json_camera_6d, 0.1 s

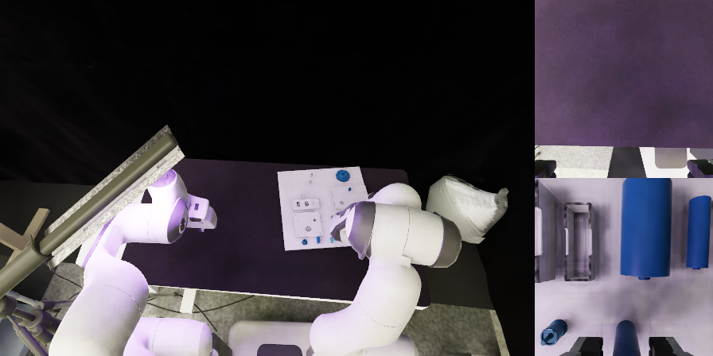R 366 233 1253, 3 57 82, 100 -7 1, 29. L -253 157 1003, 1 56 83, 100 5 -5, 78. Camera 1215, -3 -56 -83
{"right": {"position": [0.366, 0.233, 1.253], "rotation": [-0.061, -0.818, 0.572, 0.998, -0.065, 0.014], "gripper": 0.029}, "left": {"position": [-0.253, 0.157, 1.003], "rotation": [0.067, -0.826, 0.559, 0.998, 0.048, -0.049], "gripper": 0.078}}

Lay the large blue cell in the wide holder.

{"right": {"position": [0.368, 0.227, 1.255], "rotation": [-0.064, -0.824, 0.563, 0.998, -0.065, 0.017], "gripper": 0.028}, "left": {"position": [-0.253, 0.157, 1.003], "rotation": [0.067, -0.826, 0.559, 0.998, 0.048, -0.049], "gripper": 0.078}}
